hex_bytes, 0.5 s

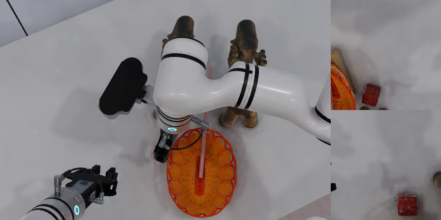R 9 896 244, -2 100 0, 42 1 91, 58. L -109 868 178, 26 82 52, -96 19 19, 23. Camera 1002, 0 95 32, 100 0 0

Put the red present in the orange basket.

8577CF8DC7DE7E184E0F383285C7D88008008009E4
